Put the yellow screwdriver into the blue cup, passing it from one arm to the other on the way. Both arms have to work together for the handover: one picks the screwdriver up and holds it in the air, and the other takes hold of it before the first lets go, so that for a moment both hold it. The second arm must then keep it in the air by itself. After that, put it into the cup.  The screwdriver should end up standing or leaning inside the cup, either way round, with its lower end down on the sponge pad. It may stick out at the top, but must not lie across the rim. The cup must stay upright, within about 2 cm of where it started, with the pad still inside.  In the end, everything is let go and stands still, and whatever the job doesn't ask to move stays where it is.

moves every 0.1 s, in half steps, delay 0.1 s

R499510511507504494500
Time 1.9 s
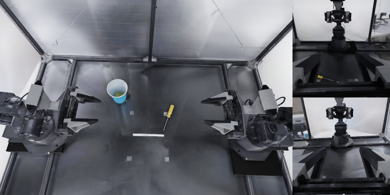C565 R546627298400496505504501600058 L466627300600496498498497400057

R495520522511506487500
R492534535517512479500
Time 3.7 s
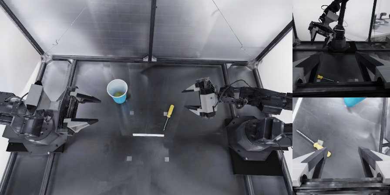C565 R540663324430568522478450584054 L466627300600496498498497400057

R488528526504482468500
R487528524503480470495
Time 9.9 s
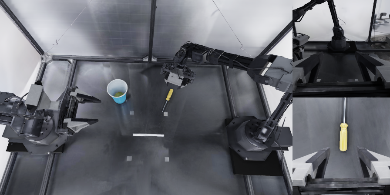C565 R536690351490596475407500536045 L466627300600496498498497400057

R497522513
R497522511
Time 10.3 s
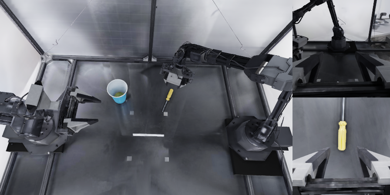C565 R536692353491596475406500535045 L466627300600496498498497400057

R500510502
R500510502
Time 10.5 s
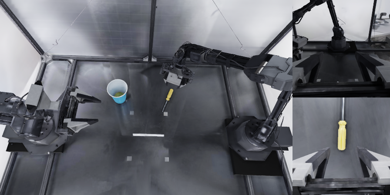C565 R536692353490596475406500535045 L466627300600496498498497400057

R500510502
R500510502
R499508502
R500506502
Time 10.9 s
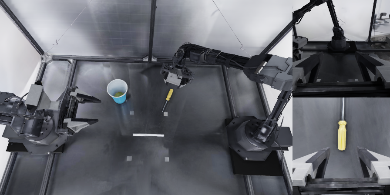C565 R536693353491596475406500535045 L466627300600496498498497400057

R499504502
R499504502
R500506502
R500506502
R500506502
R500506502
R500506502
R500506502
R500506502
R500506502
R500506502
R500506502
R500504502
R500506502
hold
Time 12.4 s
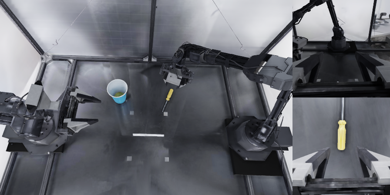C565 R535693353491596475406500535045 L466627300600496498498497400057

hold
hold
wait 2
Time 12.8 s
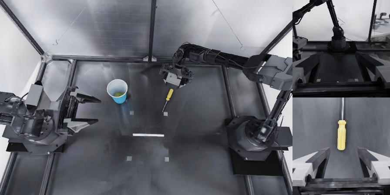C565 R535693353491596475406500535045 L466627300600496498498497400057

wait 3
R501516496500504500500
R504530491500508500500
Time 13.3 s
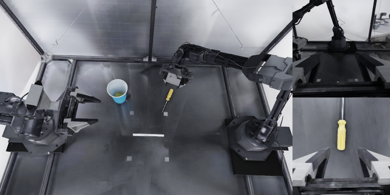C565 R535693354491596475406500535045 L466627300600496498498497400057

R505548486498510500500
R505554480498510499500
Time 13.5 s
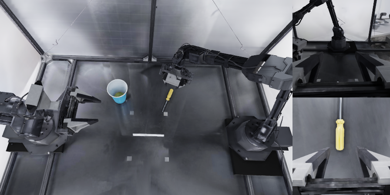C565 R535696354489597477407499537045 L466627300600496498498497400057

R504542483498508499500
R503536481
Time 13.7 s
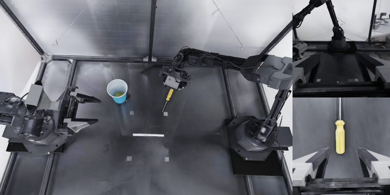C565 R535700353488597477408498539045 L466627300600496498498497400057

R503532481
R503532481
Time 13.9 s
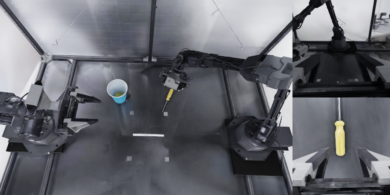C565 R535702353488597477409498541045 L466627300600496498498497400057

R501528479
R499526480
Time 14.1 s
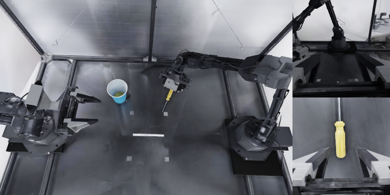C565 R535704353488597477409498541045 L466627300600496498498497400057

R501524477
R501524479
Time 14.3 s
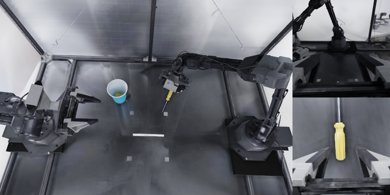C565 R535706353488597477409498541045 L466627300600496498498497400057

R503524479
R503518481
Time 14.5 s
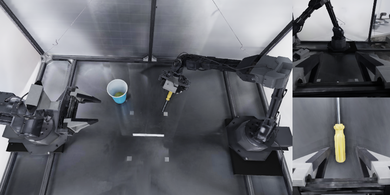C565 R534707352488597477409498542045 L466627300600496498498497400057

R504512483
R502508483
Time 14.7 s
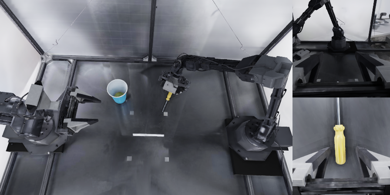C565 R534708352488597477409498542045 L466627300600496498498497400057

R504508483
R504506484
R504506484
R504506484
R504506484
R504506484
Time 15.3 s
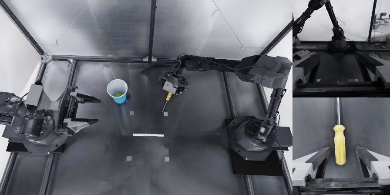C565 R534708352488597477409498542045 L466627300600496498498497400057

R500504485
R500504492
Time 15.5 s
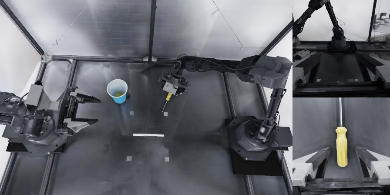C565 R535709351488597477409499541045 L466627300600496498498497400057

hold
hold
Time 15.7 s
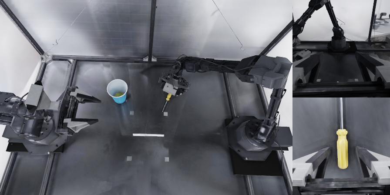C565 R535709350489596476409499541045 L466627300600496498498497400057

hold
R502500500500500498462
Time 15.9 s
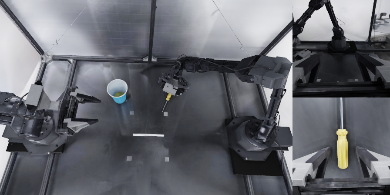C565 R535709350489596476409499541045 L466627300600496498498497400057

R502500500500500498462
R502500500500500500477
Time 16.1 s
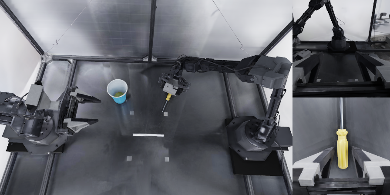C565 R535709350489596476409500541024 L466627300600496498498497400057

R500500500500500500490
R500500500500500500490
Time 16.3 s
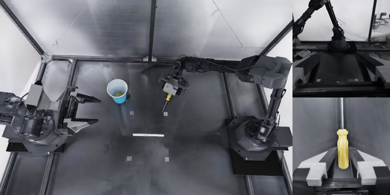C565 R535709350489596476409500541018 L466627300600496498498497400057

R500500500500500500490
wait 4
R500482498502504500490
R500464498502506500490
R497444495509518504490
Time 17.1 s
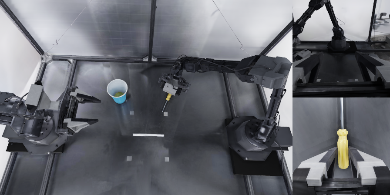C565 R535709350489596476409500541018 L466627300600496498498497400057

R491424496518528508490
R486418493522534513490
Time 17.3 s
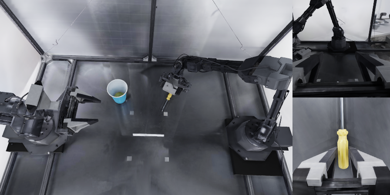C565 R535704349488597479412500548018 L466627300600496498498497400057

R483422488520534516490
R480426484517534518490 L503502503500498502500
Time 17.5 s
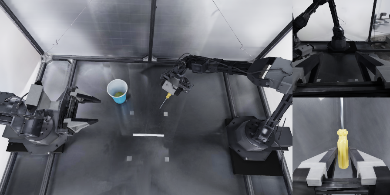C565 R534698348483598486418494558018 L466627300600496498498497400057

R477426483516534521490 L506504507501498504500
R476430477514534523490 L509506510502496508495
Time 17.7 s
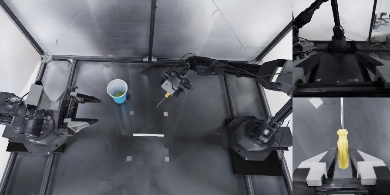C565 R533694347479597491424489564018 L466627300600496498498497400057

R473432476513534526490 L514508515500494510495
R470434470509532529490 L517504518500494510494
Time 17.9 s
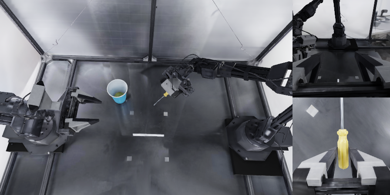C565 R530687345471596499435481573018 L467629300600500499499497400054

R468434469506532532490 L519500518502494510500
R465438466502530533490 L519500518502494510500
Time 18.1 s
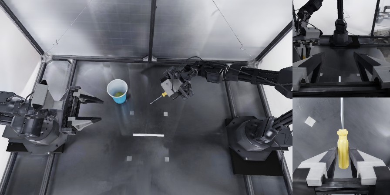C565 R528683342464593504445475579018 L468630302600504500500497400050

R462440462500530533490 L519500518502494508500
R458444457496528534490 L521500517500494508495
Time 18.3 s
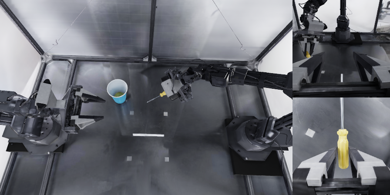C565 R525678338456590508455471585018 L469631303600507502502498400049

R456444455497526536490 L521498517500494508495
R455448451493524537490 L523498517500494510494
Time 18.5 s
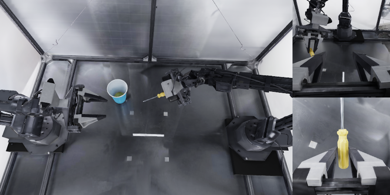C565 R522674334449585511466468589018 L471633304599511503503498400046

R453446450491524537490 L523498519500494508500
R450450447488522536490 L523498519502494508500
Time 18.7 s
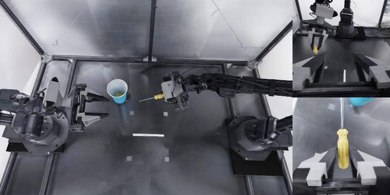C565 R519671331443581513474468591018 L472633305599513504504498400043

R452454446488518536490 L523498517502494508500
R464464464492510527490 L517494512501496506500
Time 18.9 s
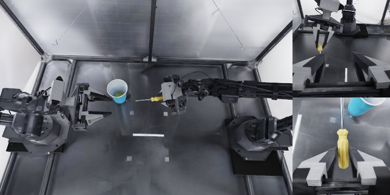C565 R515668326437576514485470594018 L474635306598517506506498400042

R470468470493508522490 L515494511501496504495
R471472474491508521490 L515494511501496504495
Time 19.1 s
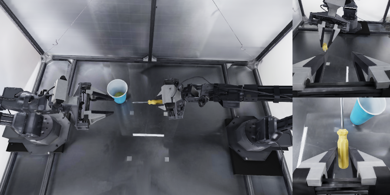C565 R511665321430571514492473596018 L476636307598520507507499400041

R470470472491506521490 L516492513
R473474474492506518490 L515490511500496502500
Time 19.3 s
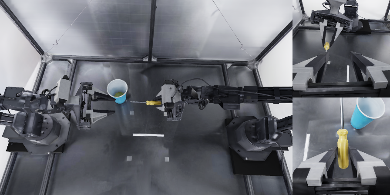C565 R509664319427567514496476597018 L477636308597522507508499400037

R482480484495504514490 L510488508
R484484487497502511490 L508488506
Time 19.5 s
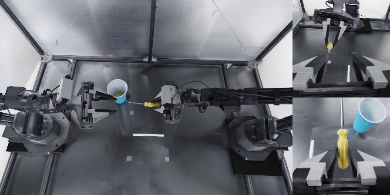C565 R507662317425565513499479598018 L478637308597524508508499400037

R485486489497502511490 L508488506
R484486487497502511490 L508488508502498500500
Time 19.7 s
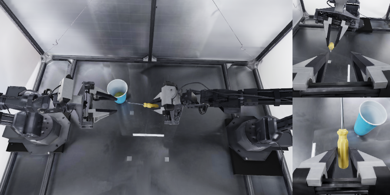C565 R507662316424563513500480598018 L478637308597524508508499400037

R484486487496502509490 L508488508
R484488487496502509490 L508488508
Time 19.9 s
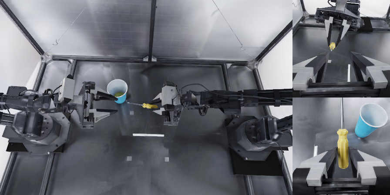C565 R506661314422561513502482598018 L478637309597525508509499400037

R483488488496502509490 L508486508502498500500
R485490491500500506490 L508486506
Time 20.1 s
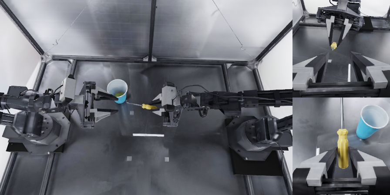C565 R505660313421560513503483599018 L479637309596526508509499400037

R489494497 L505486505
R491494498 L505484503
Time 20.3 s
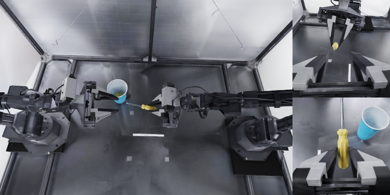C565 R504660313420559513504484599018 L479637309596526508509499400037

R492494500 L505484503
R491494498 L503484503
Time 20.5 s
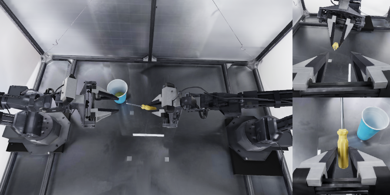C565 R504660313420559513503483599018 L479637309596526508509499400037

R492494500 L503486503
R492494500 L503486503
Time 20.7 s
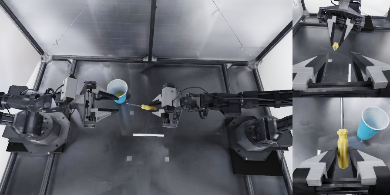C565 R504660313420559513503483599018 L479637309596526508509499400037

R492494500 L503486503
R492494500 L503486503
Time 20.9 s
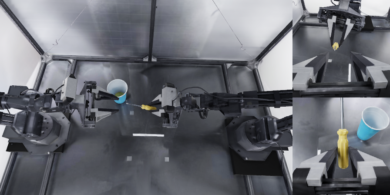C565 R504660313420559513503483599018 L479637309596526508509499400037

R492494500 L503486503
R492494500 L503488503
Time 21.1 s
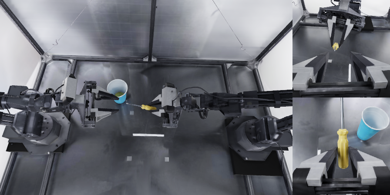C565 R504660313420559513503483599018 L479637309596526508509499400037

R492494500 L503490503
R492494500 L500494502
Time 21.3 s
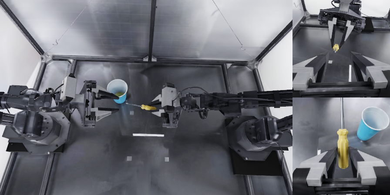C565 R504660313420559513503483599018 L480636309596525509509500400037

R494494500
R494494500
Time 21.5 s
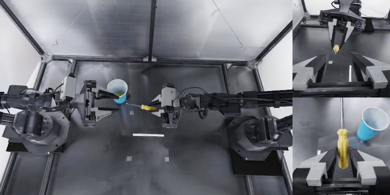C565 R504660313420559513503483599018 L480636310596525509509500400037

R496494499
R496494501
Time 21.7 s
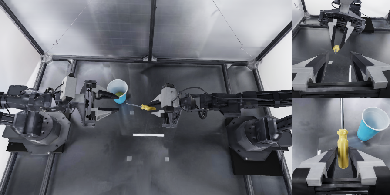C565 R504660313420559513503483599018 L480636310596525509509500400037

R494492501
R494492501
R496494501
R496494501
R496494501
R496494501
R496494501
R496494501
R496494501
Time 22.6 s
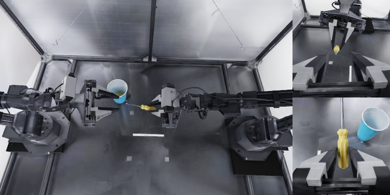C565 R504660313420559513503483599018 L480636310596525509509500400037

R496496501
hold
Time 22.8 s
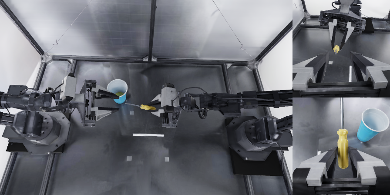C565 R504659313420558513503483599018 L480636310596525509509500400037

hold
hold
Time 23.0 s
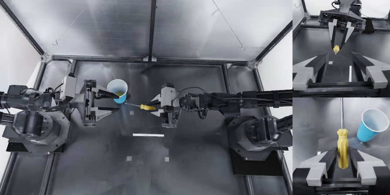C565 R503659313420558513503483599018 L480636310596525509509500400037

hold
L514510505
L527518510
L536528514
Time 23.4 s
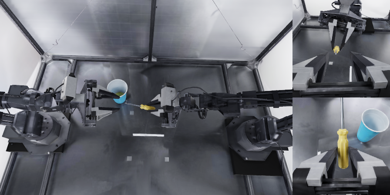C565 R503659313420558513503483599018 L481636310596525509510500400037

L537528516
L528522512
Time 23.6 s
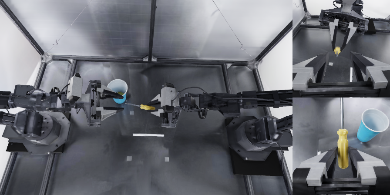C565 R503659313420558513503483599018 L484638311596525510510498401037

L524520506
L522518505
